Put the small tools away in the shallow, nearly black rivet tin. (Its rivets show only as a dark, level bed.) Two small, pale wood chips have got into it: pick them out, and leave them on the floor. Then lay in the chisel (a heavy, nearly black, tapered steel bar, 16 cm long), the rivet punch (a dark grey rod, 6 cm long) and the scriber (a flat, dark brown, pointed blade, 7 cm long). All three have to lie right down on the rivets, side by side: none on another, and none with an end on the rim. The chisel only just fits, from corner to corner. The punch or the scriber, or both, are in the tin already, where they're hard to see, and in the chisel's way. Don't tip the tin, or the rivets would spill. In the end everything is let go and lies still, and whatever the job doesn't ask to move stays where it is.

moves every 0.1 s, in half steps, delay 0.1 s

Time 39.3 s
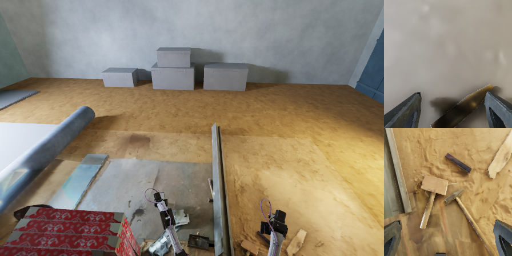C532 R627802417512589543596501471090 L429905547503576565600493504059

L543510471484500497494
L549510469482500496491
L552510466480502496494
L556510467480502496491
L558510464477502495493
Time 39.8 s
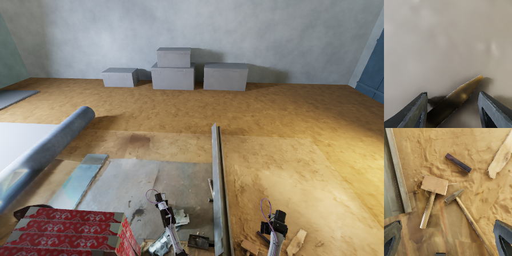C532 R627802417512589543596501471090 L432906544503577564600493504047

L560510465477500495490
L562510465477500495494
L556510467479500494500
L549512469481502494500
L537506477480502496500
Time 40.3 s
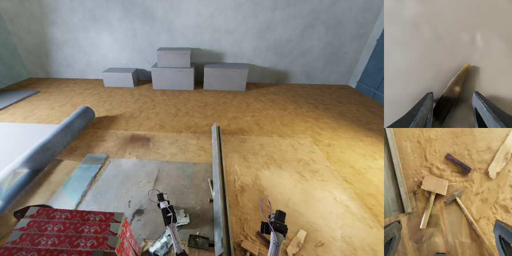C532 R627802417512589543596501471090 L436906543502580561600494504037

L531504479478502497500
L527498485477502499500
L520498489480500502500
L511506488480500504500
L506516481478498505500
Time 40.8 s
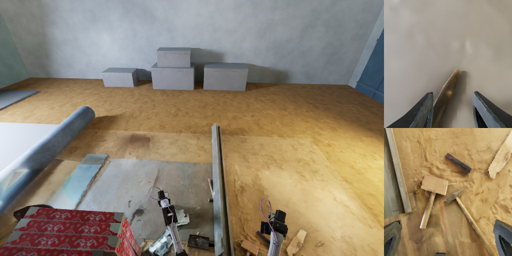C532 R627802417512589543596501471090 L438902544503582558600494503037

L508522479480500504500
L511524477482500504500
L513522477484500503500
L513518483486502502500
L513516487488502502500
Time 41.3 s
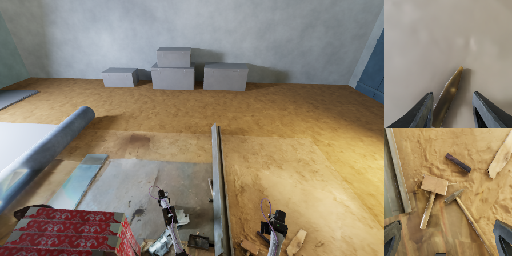C532 R627802417512589543596501471090 L437902543501584554600496505037

L513514487490502501500
L512514485490502501500
L509512489494500500500
L505510490
L500506494
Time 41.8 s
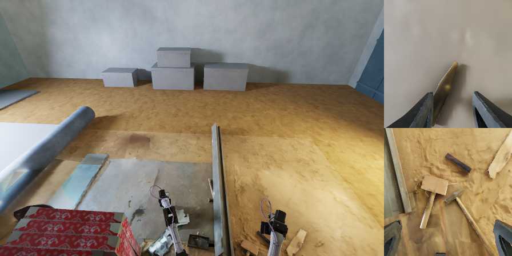C532 R627802417512589543596501471090 L439904542501587550600497504037

hold
L498496501
L498496501
L498496501
L498488501
L498480501
L498480501
L498478501
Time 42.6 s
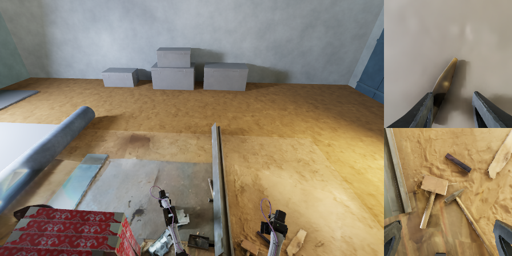C532 R627802417512589543596501471090 L439905541501587549600497504037

L494480502507512502500
L489480504513526502500
L487482506520538504500
L486482509525546500500
L482484510530548501500
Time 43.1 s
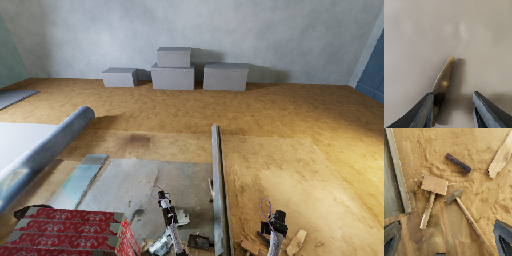C532 R627802417512589543596501471090 L439905541506585552600498492037

L481484513530548503500
L490492514526536502500
L500504513519526500500
L506508513512516498500
L506508513510512499500
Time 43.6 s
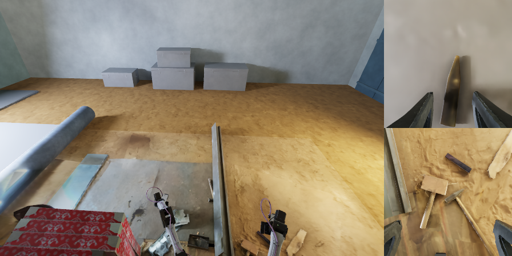C532 R627802417512589543596501471090 L435905541516580559596501473037

L502506514510508499500
L502502514510506499500
L502508512509504497500
L501512510508504497500
L503512508507504496500
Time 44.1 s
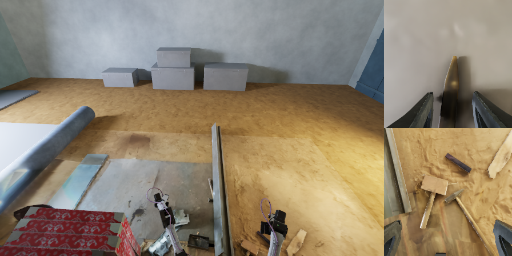C532 R627802417512589543596501471090 L436906541517578560596502471037

L502512506505504496500
L504514505503504497500
L503514503
L503514501
L504514499
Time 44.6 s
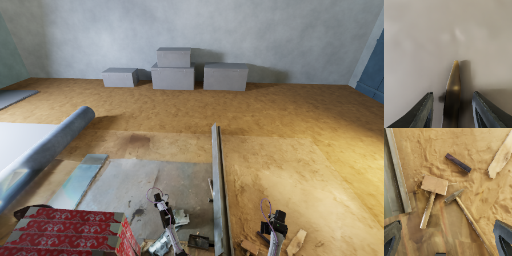C532 R627802417512589543596501471090 L436906542517577561595503470037

L503514497
L503514495
L503514495
L503514495
L502514493
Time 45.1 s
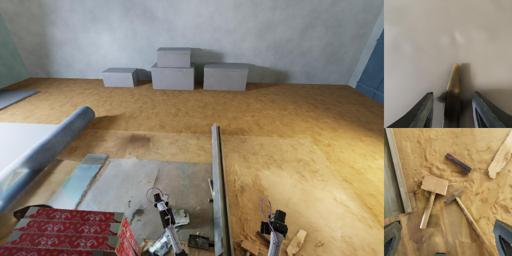C532 R627802417512589543596501471090 L436906543519576562595502469037

L502512493
L502512493
L502512493
L501512496497498499494
L501512497497498499494
L499512498496498501488
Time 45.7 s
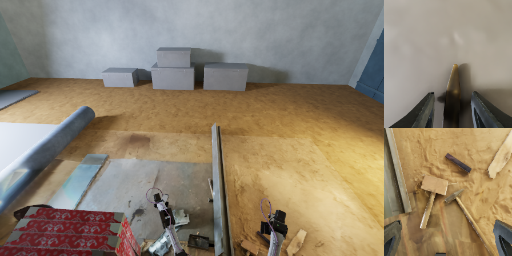C532 R627802417512589543596501471090 L436906543520575563595501468033

L497512497496498501488
L496512495494496502488
L496512493494496502488
L496510493495496504490
L496510493494496502492
